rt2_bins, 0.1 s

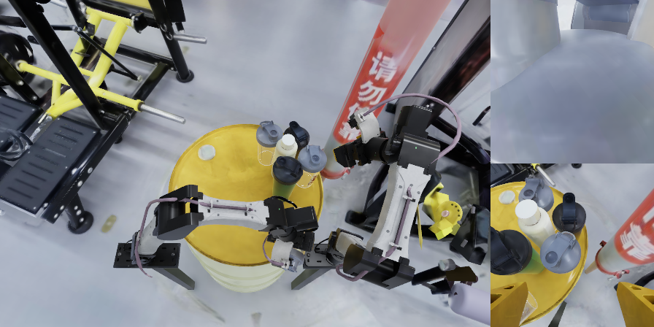R 234 -302 324, 59 36 -72, 51 -86 -1, 73. L 33 -169 62, -7 -33 -94, 31 89 -34, 82. Camera -199 -17 986, 49 0 -87, 0 -100 0

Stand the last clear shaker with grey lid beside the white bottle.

0 128 128 128 128 128 128 55 128 128 132 127 127 128 61
